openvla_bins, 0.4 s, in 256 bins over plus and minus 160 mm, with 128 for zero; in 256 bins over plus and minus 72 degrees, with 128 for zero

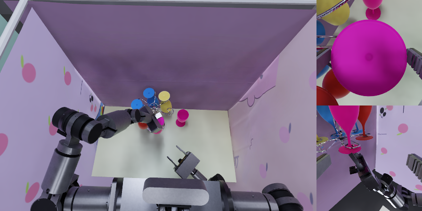R 91 285 1076, -73 -68 10, -67 67 -32, 78. L -3 91 1065, 33 15 93, 50 81 -31, 75. Camera 1330, -1 -42 -91

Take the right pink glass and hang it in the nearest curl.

128 128 128 128 128 128 255 128 129 130 128 128 127 112
